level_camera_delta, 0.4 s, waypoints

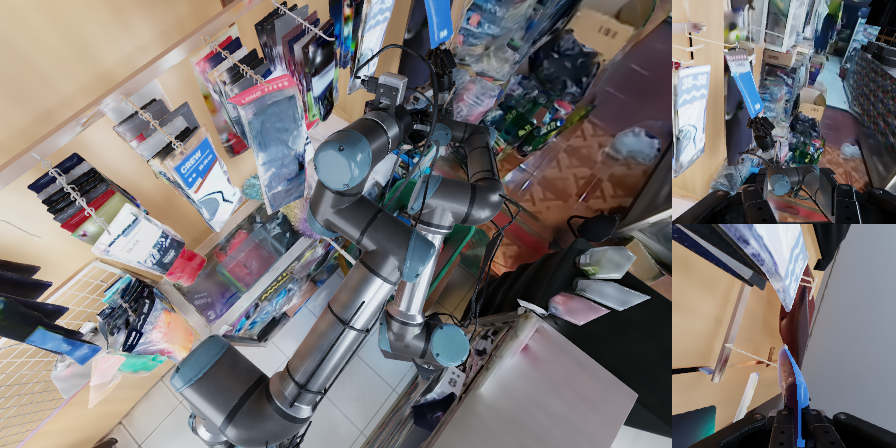R 316 767 893, -28 -93 25, 45 -36 -82, 8. L 159 560 464, 51 49 71, 86 -18 -49, 51. Camera 1252, 0 94 35, 100 0 0

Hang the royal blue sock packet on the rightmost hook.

R481512517501502499492 L500500500500500500499
